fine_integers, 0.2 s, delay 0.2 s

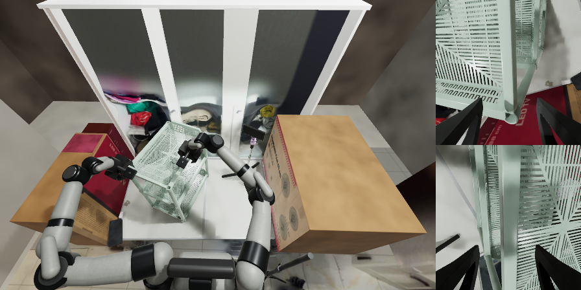R 479 125 557, 5 34 -94, 34 88 34, 53. L 389 391 569, 28 -19 -94, -86 39 -33, 53. Camera -52 -48 1306, 64 2 -77, 2 -100 0
47856,12481,55719,-5396,-30327,-5497,5302,38942,39107,56941,-15919,25092,-4708,5313

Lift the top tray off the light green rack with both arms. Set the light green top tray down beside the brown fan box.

48294,13382,54954,-5498,-30404,-5226,5432,39035,39125,57002,-16488,25236,-4554,5368
